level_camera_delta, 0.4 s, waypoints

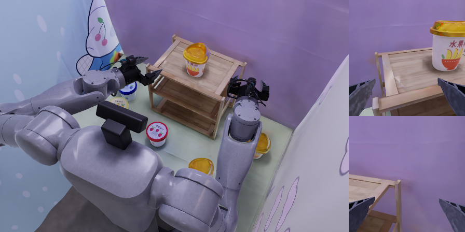R 277 774 686, 28 24 93, 96 1 -29, 82. L -82 775 755, 71 24 66, 68 1 -73, 83. Camera 1107, 0 83 56, 100 0 0

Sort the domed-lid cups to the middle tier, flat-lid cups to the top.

L600499459515510481500
